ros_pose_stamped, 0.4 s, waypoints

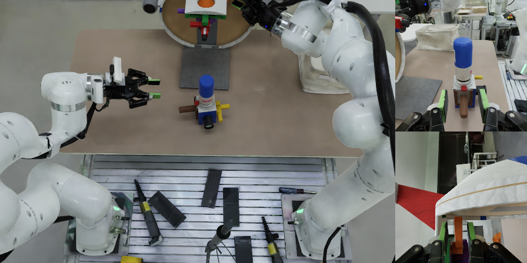R 654 -92 310, 62 78 0, -1 0 -100, 29. L 341 174 228, 14 -96 -23, -99 -14 0, 47. Camera -245 18 1165, 42 2 -91, 2 -100 -1
right_pose: {position: {x: 0.6544, y: -0.0921, z: 0.3101}, orientation: {x: -0.667, y: 0.237, z: -0.231, w: 0.668}}
right_gripper: {position: 0.0293}
left_pose: {position: {x: 0.3411, y: 0.1740, z: 0.2276}, orientation: {x: 0.592, y: -0.516, z: 0.468, w: 0.404}}
left_gripper: {position: 0.0468}

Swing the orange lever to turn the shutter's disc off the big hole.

right_pose: {position: {x: 0.6628, y: -0.0813, z: 0.3100}, orientation: {x: -0.666, y: 0.238, z: -0.232, w: 0.667}}
right_gripper: {position: 0.0297}
left_pose: {position: {x: 0.3410, y: 0.1739, z: 0.2276}, orientation: {x: 0.592, y: -0.516, z: 0.468, w: 0.404}}
left_gripper: {position: 0.0466}
